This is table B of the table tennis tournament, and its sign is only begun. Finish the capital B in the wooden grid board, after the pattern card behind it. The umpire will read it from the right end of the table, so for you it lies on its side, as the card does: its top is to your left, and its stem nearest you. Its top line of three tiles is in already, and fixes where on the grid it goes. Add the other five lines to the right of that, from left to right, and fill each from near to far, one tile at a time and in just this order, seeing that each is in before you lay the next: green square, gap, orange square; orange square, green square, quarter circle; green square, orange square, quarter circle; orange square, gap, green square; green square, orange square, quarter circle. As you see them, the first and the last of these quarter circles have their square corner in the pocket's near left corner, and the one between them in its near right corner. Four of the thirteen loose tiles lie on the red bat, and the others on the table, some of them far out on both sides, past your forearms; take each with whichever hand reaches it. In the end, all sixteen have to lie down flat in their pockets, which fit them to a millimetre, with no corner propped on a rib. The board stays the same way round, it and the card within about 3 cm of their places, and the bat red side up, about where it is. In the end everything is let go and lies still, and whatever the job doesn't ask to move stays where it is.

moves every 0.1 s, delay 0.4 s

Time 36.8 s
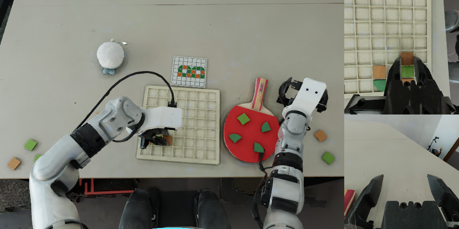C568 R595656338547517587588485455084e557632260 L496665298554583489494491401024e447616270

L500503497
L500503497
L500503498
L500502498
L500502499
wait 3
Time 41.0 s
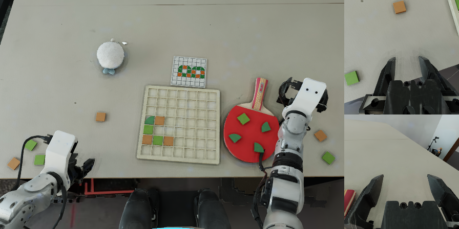C568 R595656338547517587588485455084e557632260 L440664286517578561597497477046e420607222

L468501495501495502500
L479503495499497502500
L489502496
L493502496
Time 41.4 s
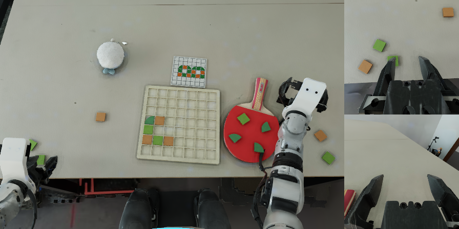C568 R595656338547517587588485455084e557632260 L418662286501572569600499500046e421606216

L496502496
L497502496
L497502496
L497502496
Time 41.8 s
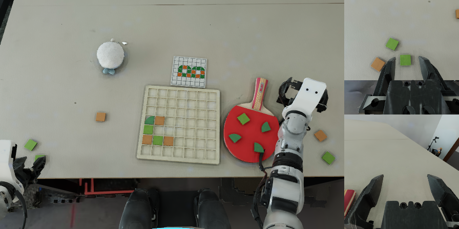C568 R595656338547517587588485455084e557632260 L412662286498571570600499503046e421606216

L496502496
L496502496
L497501498
L498501498
L498501498
L498501498
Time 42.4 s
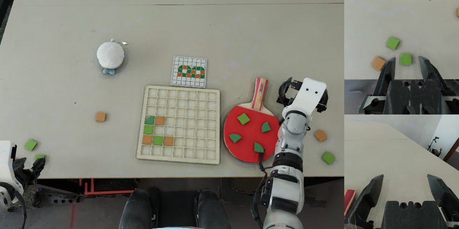C568 R595656338547517587588485455084e557632260 L412662285498572570600499503046e421606216

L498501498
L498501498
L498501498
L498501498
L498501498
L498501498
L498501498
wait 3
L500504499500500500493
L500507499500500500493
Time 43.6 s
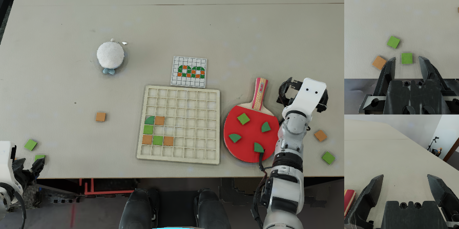C568 R595656338547517587588485455084e557632260 L412662285498572569600500503046e421606216

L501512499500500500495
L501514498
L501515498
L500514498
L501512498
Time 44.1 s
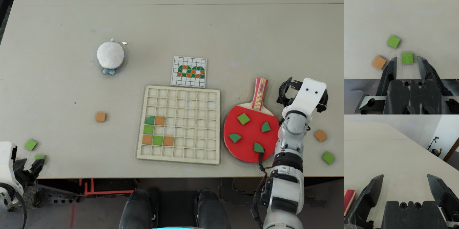C568 R595656338547517587588485455084e557632260 L412663285497572569600501503040e421607216

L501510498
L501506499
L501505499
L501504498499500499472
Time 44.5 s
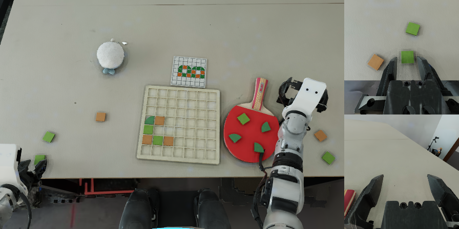C568 R595656338547517587588485455084e557632260 L412667285497572570600501503039e422610216

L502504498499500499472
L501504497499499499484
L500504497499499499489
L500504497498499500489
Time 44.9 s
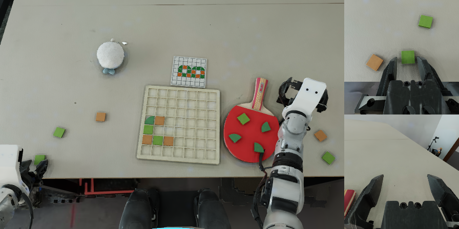C568 R595656338547517587588485455084e557632260 L412669285498571570600501502034e422611217

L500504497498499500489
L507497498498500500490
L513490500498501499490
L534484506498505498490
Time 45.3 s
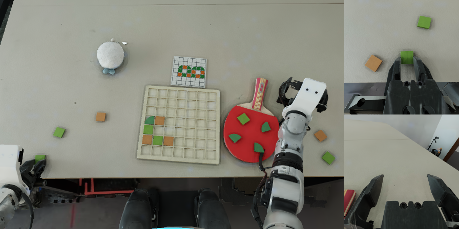C568 R595656338547517587588485455084e557632260 L412669285498571571600500502024e422611217

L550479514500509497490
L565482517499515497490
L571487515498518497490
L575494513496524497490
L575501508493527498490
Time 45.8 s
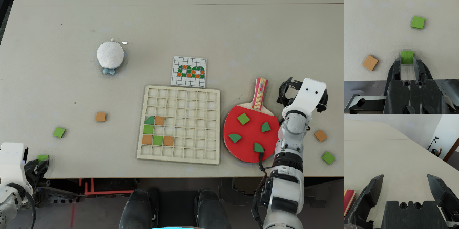C568 R595656338547517587588485455084e557632260 L417666286499573568600502499024e421609217

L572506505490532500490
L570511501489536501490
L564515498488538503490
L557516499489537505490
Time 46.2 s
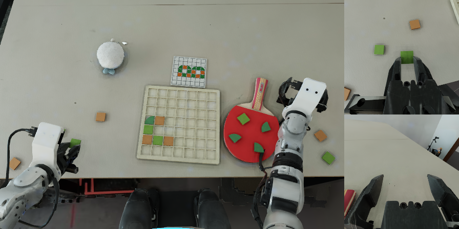C568 R595656338547517587588485455084e557632260 L441659295517571568597500475024e421608225

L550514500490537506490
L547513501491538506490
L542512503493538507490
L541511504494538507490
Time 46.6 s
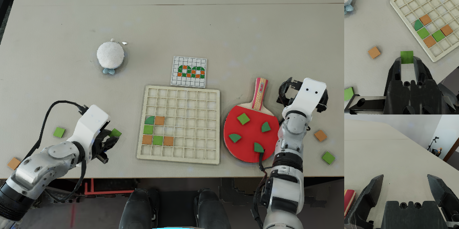C568 R595656338547517587588485455084e557632260 L466658300545575550577496437024e424615241

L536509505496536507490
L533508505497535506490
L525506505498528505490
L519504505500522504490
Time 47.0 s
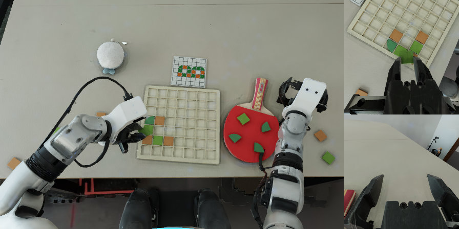C568 R595656338547517587588485455084e557632260 L483660302558580519541492409024e433616259

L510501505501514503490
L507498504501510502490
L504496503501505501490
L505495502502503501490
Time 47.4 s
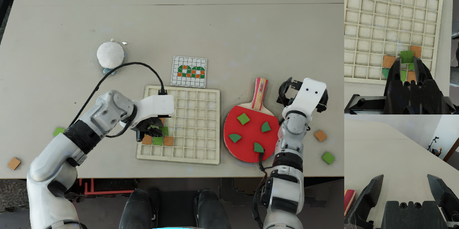C568 R595656338547517587588485455084e557632260 L494663304556582493505489401024e447615270

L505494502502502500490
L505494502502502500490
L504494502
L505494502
